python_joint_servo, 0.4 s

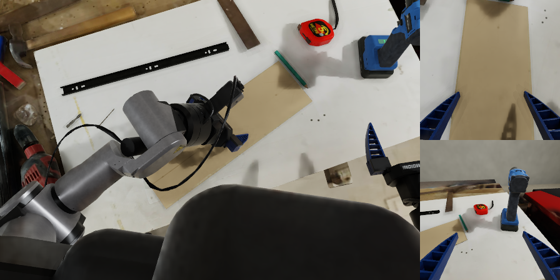R joints 29 -9 -31 -131 98 -50 33, 340 -315 209, 92 27 -28, 28 -96 0, 102. L joints -17 26 -33 -113 -149 -69 -95, 349 9 44, 33 -49 -81, -66 -73 17, 102. Camera 122 24 868, 21 3 -98, 14 -99 0
right.servo_j([0.498, -0.152, -0.534, -2.294, 1.712, -0.879, 0.571])
right.gripper.move(0.102)
left.servo_j([-0.293, 0.458, -0.583, -1.972, -2.595, -1.203, -1.659])
left.gripper.move(0.102)

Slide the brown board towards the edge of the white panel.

left.servo_j([-0.260, 0.423, -0.629, -2.013, -2.664, -1.224, -1.702])
